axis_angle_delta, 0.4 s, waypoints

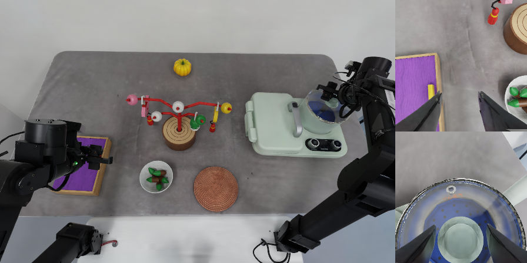R 445 -505 185, 52 -24 -82, -42 -91 0, 50. L 225 266 224, 56 -9 -82, -15 -99 0, 34. Camera 0 6 770, 46 -4 -89, -1 -100 4

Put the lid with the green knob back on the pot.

right position: -0.3 0.1 -0.1; rotation: 0.40 0.92 -0.02 0.9; gripper: 5.1
left position: 0.0 0.0 0.0; rotation: 0.13 -0.90 0.42 0.1; gripper: 3.4
